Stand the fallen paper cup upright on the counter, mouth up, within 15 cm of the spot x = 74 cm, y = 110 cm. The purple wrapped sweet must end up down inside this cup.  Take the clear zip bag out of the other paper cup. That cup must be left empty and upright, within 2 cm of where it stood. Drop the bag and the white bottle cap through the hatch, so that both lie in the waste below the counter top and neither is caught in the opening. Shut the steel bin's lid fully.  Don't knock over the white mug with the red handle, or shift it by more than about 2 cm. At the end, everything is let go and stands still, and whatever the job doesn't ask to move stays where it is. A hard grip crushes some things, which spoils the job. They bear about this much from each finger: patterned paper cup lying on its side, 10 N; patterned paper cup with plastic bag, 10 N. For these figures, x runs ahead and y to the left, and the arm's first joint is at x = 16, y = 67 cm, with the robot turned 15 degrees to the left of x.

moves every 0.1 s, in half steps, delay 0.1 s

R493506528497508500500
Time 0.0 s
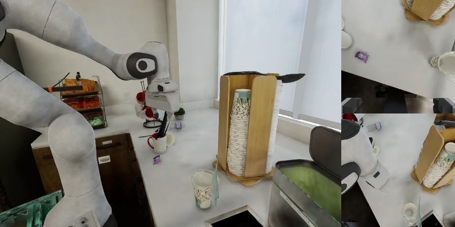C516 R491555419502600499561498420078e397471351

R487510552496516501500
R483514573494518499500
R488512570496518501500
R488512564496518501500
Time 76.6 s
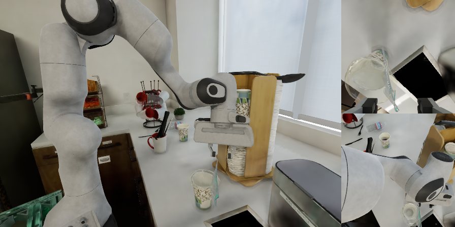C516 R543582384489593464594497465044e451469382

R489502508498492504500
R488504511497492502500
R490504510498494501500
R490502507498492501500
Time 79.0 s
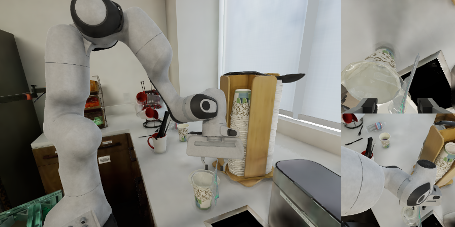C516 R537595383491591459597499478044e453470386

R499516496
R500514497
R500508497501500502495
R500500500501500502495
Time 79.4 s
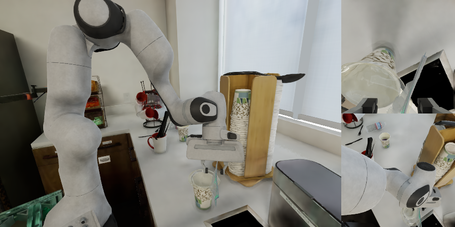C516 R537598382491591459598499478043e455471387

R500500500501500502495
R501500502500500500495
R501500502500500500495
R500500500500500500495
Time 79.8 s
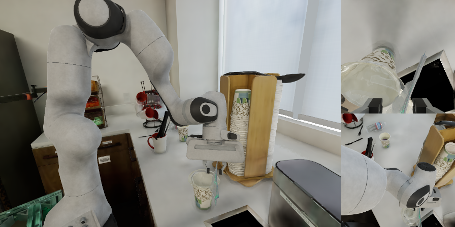C516 R537598382491591460598500478028e455471387

R498500501500500500495
R498500501500500500495
R498500501500500500495
R500500500500500500495
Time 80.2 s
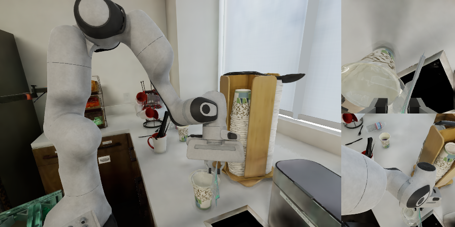C516 R537597382491591460598500478021e455471387

R500500500500500500495
R500500500500500500495
R500500500500500500495
R500500500500500500495
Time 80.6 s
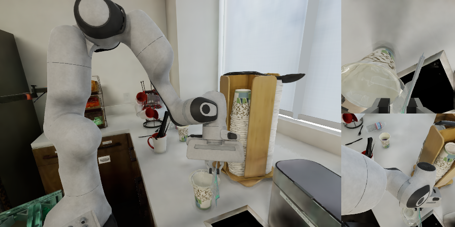C516 R537597382491591460598500478016e455471387

R500500500500500500509
hold
hold
hold
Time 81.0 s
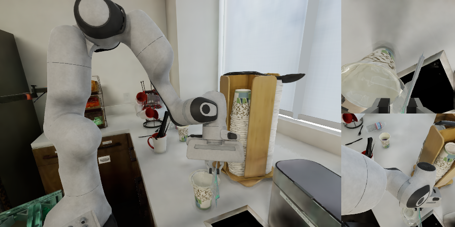C516 R537597382491591460598500478016e455471386

R500486500
R500470500
R500444500
R500432497
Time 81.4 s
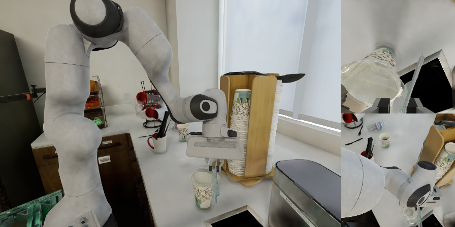C516 R537594383491591460598500478016e452470384

R500416497
R500404497
R500402500
R499412498
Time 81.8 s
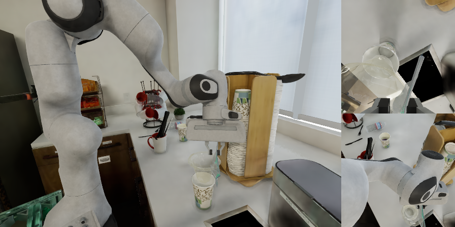C516 R537576382491591460597500478016e444466375

R500456500
R502488499
R502508499
R503504500
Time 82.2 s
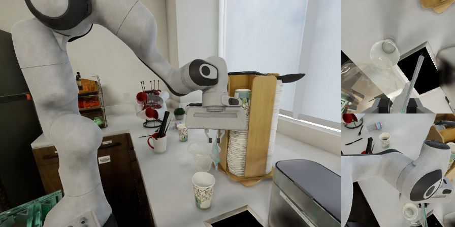C516 R537567382491591460597500478016e440465370

hold
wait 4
R516502478500490500500
R533504457500480500500
R545506443500478500500
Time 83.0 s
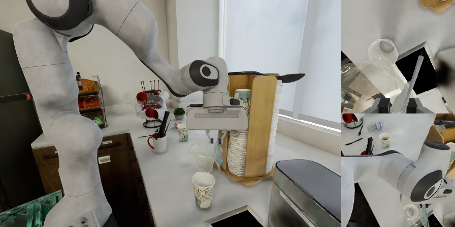C516 R539568380493591459599500483016e440465371

R545506446500476500500
R542506453500476500500
R541508449500476500500
R541510449500476500500
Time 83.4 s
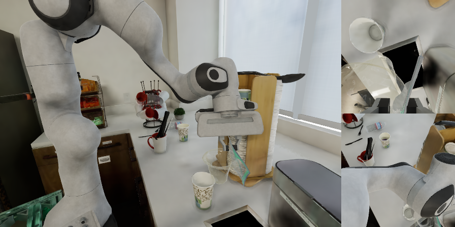C516 R548569369500591459600500500016e444466372

R543512450500478500500
R541516451500478500500
R541518451501478502500
R524512472503486500500
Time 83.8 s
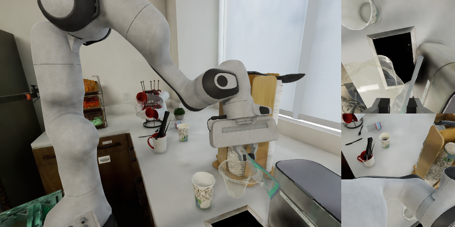C516 R556571358507591459598500518016e448467374

R520512477500490500500
R520514480500488500500
R524520472500488500500
R516514481501492502500
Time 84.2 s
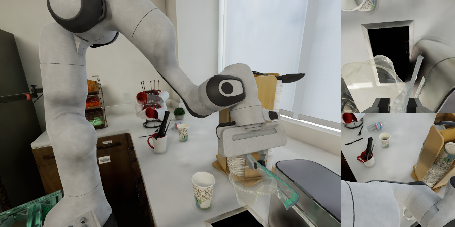C516 R561574353511591460596500527016e452469376

R508514494
R503516498
R505522496500498500500
R505518496
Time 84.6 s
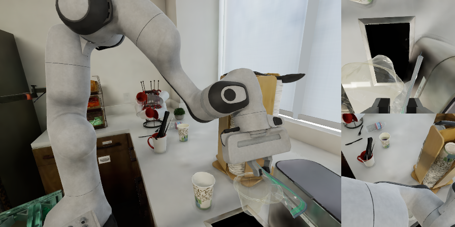C516 R562577351512591460596501529016e456470378

R502514499
R500514497
R503516498502498499500
R503512498
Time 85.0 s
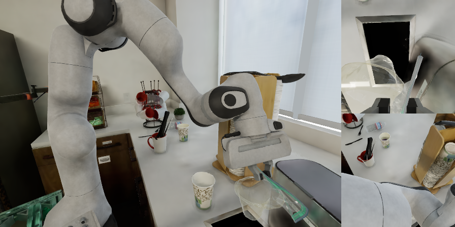C516 R563580350512591460595500530016e458471379

R502506499
hold
hold
hold
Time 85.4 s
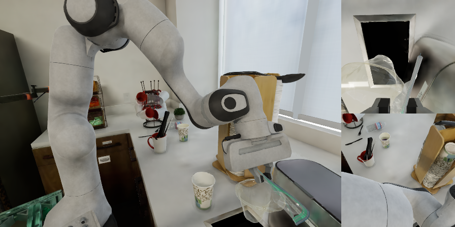C516 R563581350513591461595500531016e459472379

hold
R500500500501500502532
R500500500501500502532
R500500500500500500520
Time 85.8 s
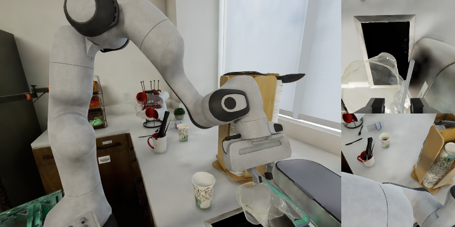C516 R563581350513591461595500531038e459472379

hold
hold
hold
hold
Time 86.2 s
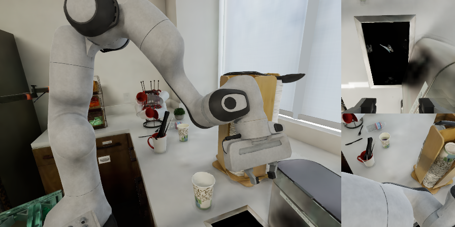C516 R563581350513591461595500531046e459472379

hold
R500470500
R500440500
R499418498
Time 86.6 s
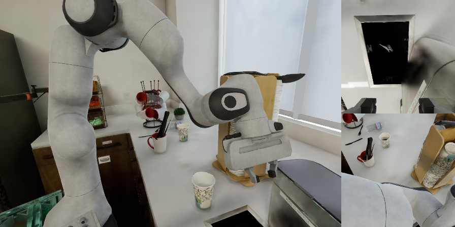C516 R564578350513591461595499531046e457471378

R496422498
R497462500
R498490501
R500506500
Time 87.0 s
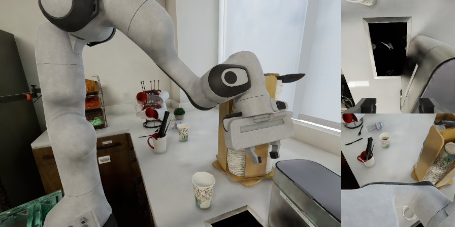C516 R563566350513591461595500531046e450468373

hold
hold
hold
hold
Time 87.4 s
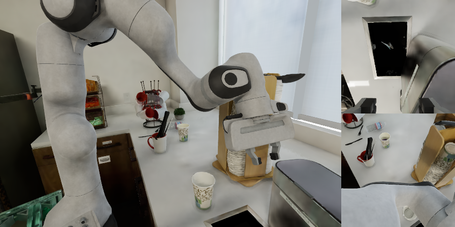C516 R563567350513591461595500531046e450468374

hold
hold
hold
hold
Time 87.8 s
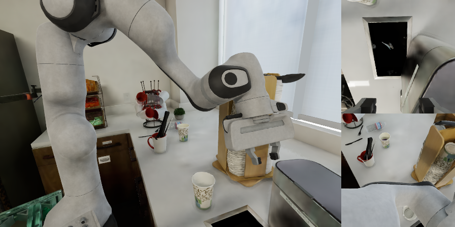C516 R563566350513591461595500531046e450468374

hold
hold
hold
hold
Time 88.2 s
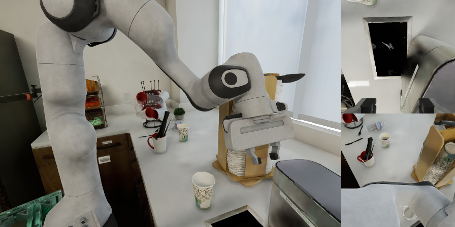C516 R563567350513591461595500531046e450468374

hold
hold
hold
hold
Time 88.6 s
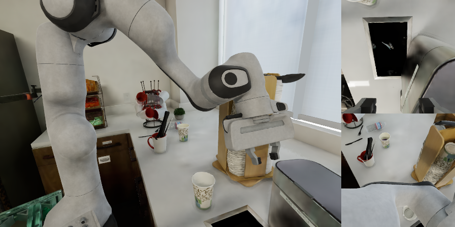C516 R563566350513591461595500531046e450468374

done
